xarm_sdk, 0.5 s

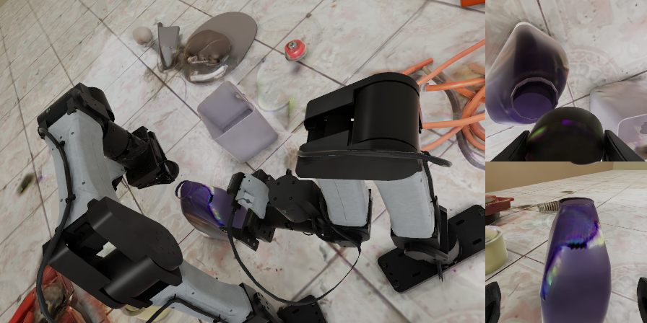R 213 113 137, 66 75 -6, 75 -66 0, 94. L 317 194 230, 22 0 -98, 98 -3 22, 48. Camera -225 -83 708, 67 18 -72, -29 -83 -48
right.set_servo_cartesian([213.4, 112.7, 136.9, 175.6, -86.8, 53.3])
right.set_gripper_position(816)
left.set_servo_cartesian([316.9, 193.9, 229.9, 167.4, -0.3, 88.5])
left.set_gripper_position(418)

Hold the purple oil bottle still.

right.set_servo_cartesian([228.1, 116.0, 144.1, 177.4, -88.4, 49.8])
right.set_gripper_position(824)
left.set_servo_cartesian([303.5, 195.6, 210.1, 174.3, -0.5, 89.0])
left.set_gripper_position(177)
